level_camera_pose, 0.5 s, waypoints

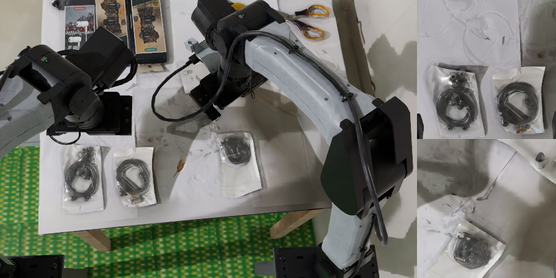R 95 735 322, 0 100 -1, 77 1 64, 96. L -143 698 253, 0 99 16, 100 0 3, 89. Camera 849, 8 95 31, 100 -8 0
R524684331500600499577501564096 L464674313500599516600500503089

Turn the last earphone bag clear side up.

R520683346501600498513502599096 L464674313500599516600500503090
